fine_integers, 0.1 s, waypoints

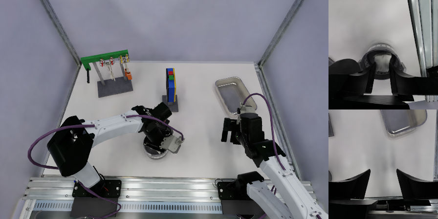R 223 -283 104, 71 -4 -71, -6 -100 0, 84. L 182 55 63, -17 -34 -92, -89 46 -1, 37. Camera -110 12 854, 52 2 -85, 2 -100 -1
22311,-28347,10369,28823,-889,11957,8380,18174,5532,6262,14534,-23889,2974,3728

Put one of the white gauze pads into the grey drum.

22382,-28378,10410,28876,-981,11970,8377,18226,5613,4128,14811,-23860,2894,2634
